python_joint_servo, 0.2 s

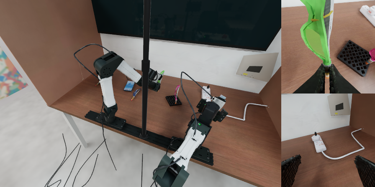R joints -20 2 1 -5 -2 7, 232 -331 178, 94 -33 -11, -34 -93 -12, 91. L joints -33 92 43 11 -6 -12, 366 34 116, 71 -34 -61, -35 -93 11, 10. Camera -390 -125 675, 72 29 -63, 38 -93 0
right.servo_j([-0.353, 0.035, 0.014, -0.087, -0.028, 0.125])
right.gripper.move(0.091)
left.servo_j([-0.577, 1.610, 0.743, 0.192, -0.103, -0.211])
left.gripper.move(0.010)

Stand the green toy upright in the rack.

left.servo_j([-0.556, 1.741, 0.723, 0.463, -0.034, -0.006])
left.gripper.move(0.000)
